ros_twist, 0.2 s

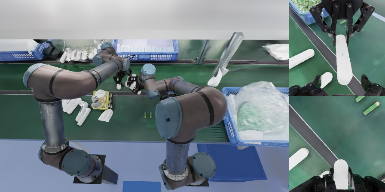R 514 39 96, 21 27 -94, -79 61 0, 31. L 584 119 93, -34 -39 -86, -76 65 0, 88. Camera -127 -37 1010, 54 2 -84, 2 -100 -1

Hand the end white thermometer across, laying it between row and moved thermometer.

right_twist: {linear: {x: 0.000, y: 0.000, z: 0.000}, angular: {x: 0.00, y: 0.00, z: 0.00}}
right_gripper: {position: 0.000}
left_twist: {linear: {x: 0.000, y: -0.001, z: 0.000}, angular: {x: 0.00, y: 0.00, z: 0.02}}
left_gripper: {position: 0.087}
